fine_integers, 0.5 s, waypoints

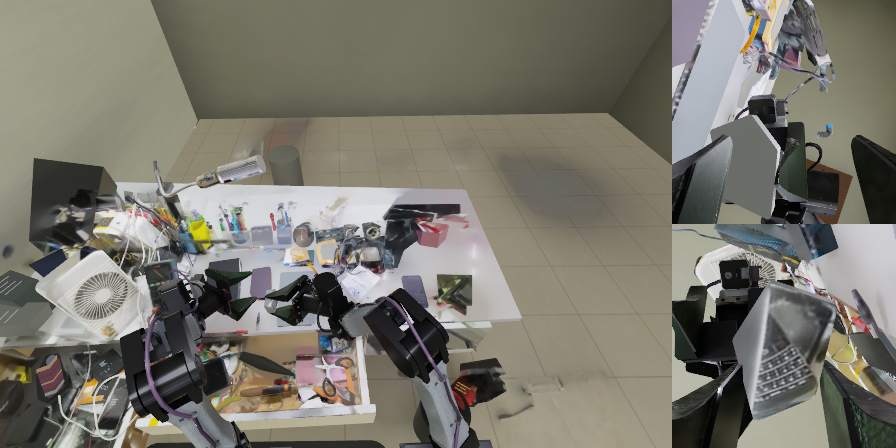R 361 188 96, 40 88 -27, -39 -11 -91, 50. L 401 258 119, 77 -58 -28, 34 1 94, 85. Camera -88 14 886, 69 -1 -73, -3 -100 -1
36089,18750,9621,-17232,6689,-770,4992,40114,25831,11936,15824,10129,4892,8450

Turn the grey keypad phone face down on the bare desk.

37729,19728,12990,-16300,6183,-855,826,40361,25466,12075,15736,9886,4539,8516
